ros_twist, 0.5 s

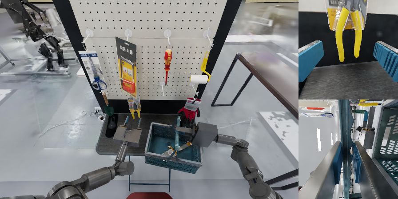R 408 -147 309, 22 97 0, 0 0 -100, 13. L 549 96 208, 98 -19 -4, -19 -98 0, 74. Base. Camera 58 0 883, 71 0 -71, 0 -100 0

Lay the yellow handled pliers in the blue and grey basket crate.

right_twist: {linear: {x: 0.001, y: -0.002, z: -0.003}, angular: {x: -0.01, y: 0.00, z: 0.00}}
right_gripper: {position: 0.000}
left_twist: {linear: {x: 0.003, y: -0.007, z: 0.001}, angular: {x: 0.00, y: -0.01, z: 0.02}}
left_gripper: {position: 0.074}
cmd_vel: {linear: {x: 0.000, y: 0.000}, angular: {z: 0.000}}
